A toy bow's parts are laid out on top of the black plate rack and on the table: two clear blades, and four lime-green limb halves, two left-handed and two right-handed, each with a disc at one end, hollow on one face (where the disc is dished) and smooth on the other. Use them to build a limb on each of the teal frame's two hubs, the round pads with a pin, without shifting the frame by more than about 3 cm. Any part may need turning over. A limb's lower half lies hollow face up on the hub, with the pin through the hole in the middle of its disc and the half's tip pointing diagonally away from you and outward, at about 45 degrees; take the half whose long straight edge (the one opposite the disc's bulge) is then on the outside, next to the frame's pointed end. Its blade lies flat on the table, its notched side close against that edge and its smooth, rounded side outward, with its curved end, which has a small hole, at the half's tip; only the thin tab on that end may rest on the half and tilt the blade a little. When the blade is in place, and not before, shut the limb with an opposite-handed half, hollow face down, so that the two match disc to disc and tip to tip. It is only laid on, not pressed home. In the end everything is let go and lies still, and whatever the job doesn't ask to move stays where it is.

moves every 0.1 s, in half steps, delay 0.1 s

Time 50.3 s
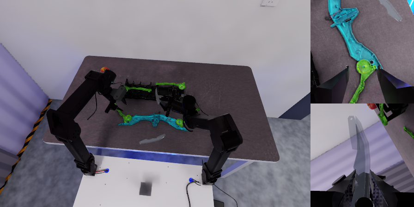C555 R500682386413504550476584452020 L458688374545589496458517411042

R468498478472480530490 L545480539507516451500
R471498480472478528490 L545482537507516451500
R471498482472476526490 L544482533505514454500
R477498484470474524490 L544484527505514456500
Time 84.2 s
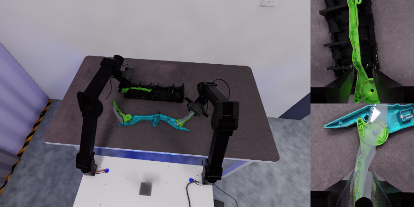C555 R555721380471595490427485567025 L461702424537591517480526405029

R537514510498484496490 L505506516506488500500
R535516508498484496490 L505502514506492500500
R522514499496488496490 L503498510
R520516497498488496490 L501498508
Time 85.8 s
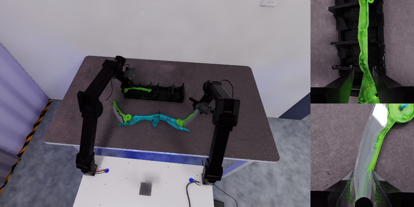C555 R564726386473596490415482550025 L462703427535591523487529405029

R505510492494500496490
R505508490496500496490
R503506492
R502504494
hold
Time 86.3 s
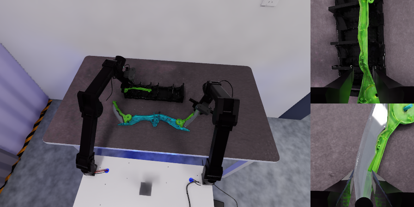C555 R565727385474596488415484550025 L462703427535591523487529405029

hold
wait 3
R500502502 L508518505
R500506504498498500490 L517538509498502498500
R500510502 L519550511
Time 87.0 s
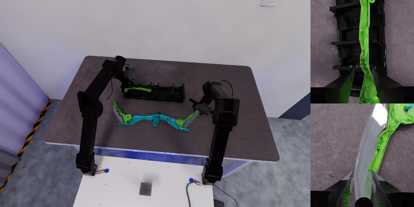C555 R565728385475596488415484550025 L462704427536590524487530405029

R498514500 L520550507
R498514498 L516534505
R500516498 L512522505
R500514500 L506514502
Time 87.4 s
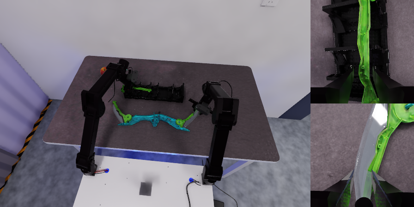C555 R565729385475596488415484550025 L465711429536590523487529405029

R500512500 L502510500
R500512500 L500506500
R500512502 L502506498
R500512502 L502506498
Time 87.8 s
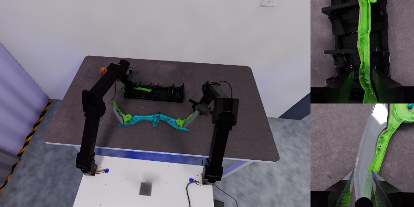C555 R565729385475596487415484550025 L466711429536590523487529405029

R500512500 L502506498
R502510500500500500514 L500506498498500498477
R502508500500500500510 L502504498498500498477
R502502500500500500507 L502502500500500498488
L502500500500500498492
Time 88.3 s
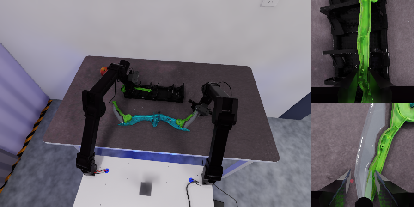C555 R565731385475596487415484550035 L466712429536591522487529405015

L502500500500502498492
L502500500500502498492
R500486498 L502492498
R500474498 L502482498
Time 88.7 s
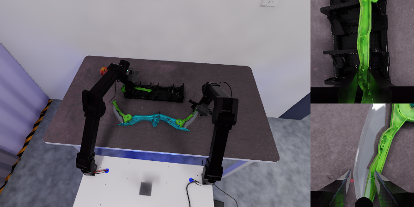C555 R565731385475596487415484550035 L466712429537590522487529405015

R500448500 L500458498
R500430500 L498438500
R498450498 L496456498
R498478494 L495486492
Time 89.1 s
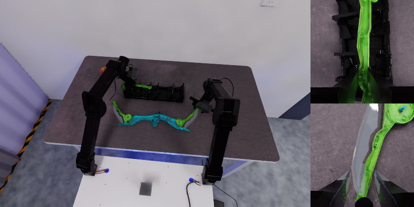C555 R565722386475596488415484550035 L467704429539589523487530405015

R498496494 L494504494
R498498498 L496502498
hold
L496498500
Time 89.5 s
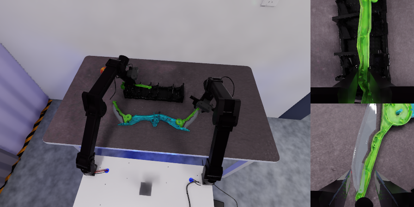C555 R565721385475596488415484550035 L467704428538590522487528405015

L496498500
L496498502
hold
hold
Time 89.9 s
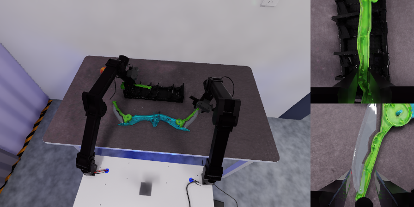C555 R565721385475596487415484550035 L467704428538590522486529405015

hold
hold
hold
R475486490503504510527 L515494481492496497490
R450474479505510518527 L528486464483492491490
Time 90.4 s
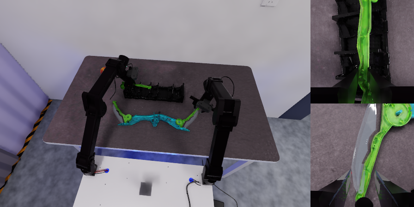C555 R564721384474596487415484550040 L466704428537590522487528405015

R434466474508514526517 L537478451477488486490
R430466479510514527500 L547472447475488480490
R441472484508512524500 L539472453479490481490
R439470484508514526500 L537474455477488482490
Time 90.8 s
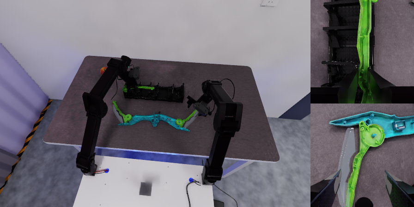C555 R553715379461592493422471555061 L472701421542590513494517402015

R437468480508516528500 L539474451475488482490
R445472486508514524500 L531478460477488486490
R445470488510514525500 L533476458477488484490
R439468484510516527500 L537476453475488482490
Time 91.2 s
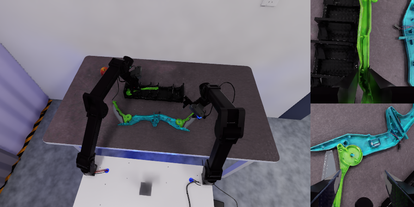C555 R543710375448585500432458560061 L478698414549587504502503400015

R449472489510512523500 L530478464479490483490
R447470492510514525500 L534476464477490484490
R441468488510518529500 L535476458473486480490
R453472493508512524500 L526480466479490485490
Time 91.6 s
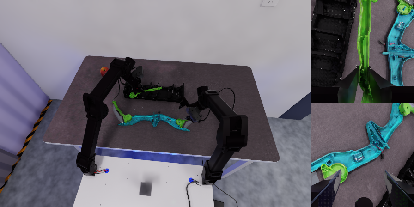C555 R533705371437577509444446563061 L484695407557582495508489401015

R454470497510514527500 L526476470481490483490
R449470491510516529500 L532478466475488482490
R437460488513518537500 L535474460468484476490
R435456492515520539500 L536472462468484476490
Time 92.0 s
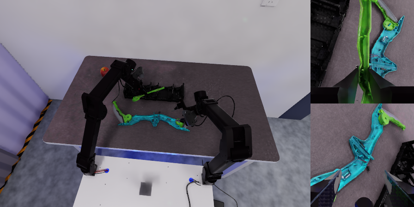C555 R524701367426565518459436565061 L488692401565575488514473405015

R442458496515520539500 L536472466470484476490
R444456498515520539500 L534472468470484476490
R448456499515520539500 L530474472468484476490
R452458501515522539500 L526476474468484474490
